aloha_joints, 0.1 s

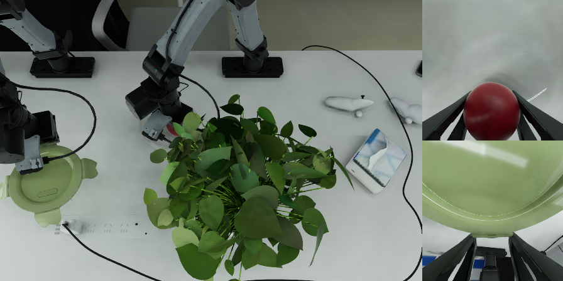R joints 12 112 99 -84 1 -2, 334 -239 136, -13 -4 -99, 25 -97 1, 53. L joints -49 110 69 -50 -7 -14, 232 73 25, 8 9 -99, -57 -81 -12, 64. Camera 692 165 834, -46 1 -89, 1 100 1
[-0.857, 1.913, 1.206, -0.878, -0.126, -0.246, 0.65, 0.212, 1.961, 1.732, -1.470, 0.012, -0.038, 0.54]

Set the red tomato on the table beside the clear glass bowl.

[-0.860, 1.896, 1.211, -0.867, -0.133, -0.249, 0.63, 0.212, 1.961, 1.732, -1.470, 0.012, -0.038, 0.40]
